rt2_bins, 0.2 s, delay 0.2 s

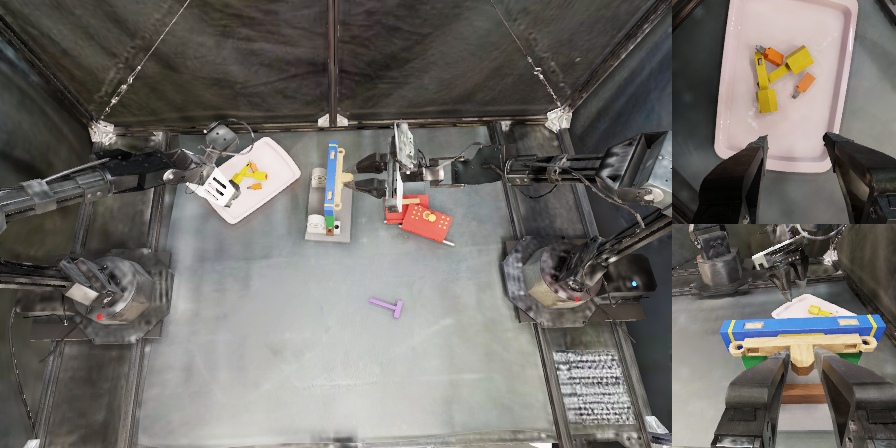R 196 -25 162, 11 96 -27, 99 -12 -2, 19. L 227 247 72, 28 -28 -92, -66 -75 3, 49. Camera -171 24 869, 35 -2 -94, -4 -100 1

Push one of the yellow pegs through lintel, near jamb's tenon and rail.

0 128 128 128 128 128 128 255 134 130 120 110 112 136 49
